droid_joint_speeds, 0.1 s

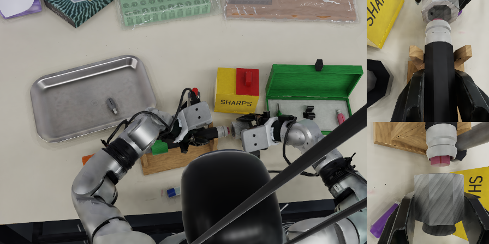R joints -31 -50 26 4 -9 -9 45, 335 -113 52, 48 62 -62, 75 7 65, 40. L joints -67 37 -54 12 -34 37 -46, 322 -22 58, 10 -70 -70, -99 -13 -1, 27. Camera -104 74 908, 48 -5 -87, -11 -99 0

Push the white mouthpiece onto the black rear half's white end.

[0.01, -0.01, 0.01, -0.02, 0.00, 0.01, 0.00, 1.00, 0.00, 0.00, 0.00, 0.00, 0.00, 0.00, 0.00, 1.00]
